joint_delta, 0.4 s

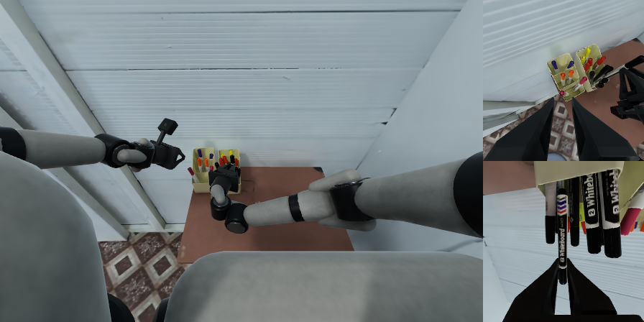R joints -35 -2 -95 -70 -132 31 -96, 517 96 176, 95 -27 -16, 27 96 1, 14. L joints -71 65 -94 -92 80 4 -5, 518 278 227, 64 -31 -71, -43 -90 0, 29. Torso joints 709. Base. Camera 63 58 671, 70 0 -72, 0 -100 0

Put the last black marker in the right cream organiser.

R541429458659534576546486 L500500500500500500500501 B500500500
